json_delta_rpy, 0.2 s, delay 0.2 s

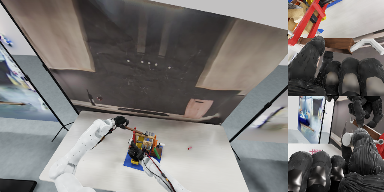R 415 76 301, 80 35 49, -13 -69 71, 15, tips -1 -126 182, -6 -160 180, -4 -125 121, 9 -127 111, 20 -126 101. L 526 122 327, -18 -63 -75, 98 -16 -10, 10, tips 8 129 181, 1 159 180, 1 125 124, 13 124 111, 23 124 101. Camera -57 -39 1274, 71 3 -71, 5 -100 1

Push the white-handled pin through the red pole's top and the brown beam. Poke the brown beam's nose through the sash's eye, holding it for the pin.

{"right": {"position": {"x": 4.2, "y": -0.9, "z": 0.6}, "grip": 0.00}, "left": {"position": {"x": -0.1, "y": 0.6, "z": 0.5}, "grip": 0.00}}
